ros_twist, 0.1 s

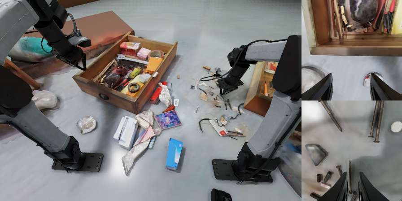R 374 -359 24, 1 0 -100, 32 -95 1, 17. L 341 348 228, 20 1 -98, -39 -91 -9, 52. Camera -86 -7 557, 60 7 -80, 6 -100 -4

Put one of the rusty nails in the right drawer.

right_twist: {linear: {x: -0.006, y: -0.001, z: -0.015}, angular: {x: 0.04, y: 0.05, z: 0.00}}
right_gripper: {position: 0.017}
left_twist: {linear: {x: 0.000, y: 0.000, z: 0.000}, angular: {x: 0.00, y: 0.00, z: 0.00}}
left_gripper: {position: 0.052}
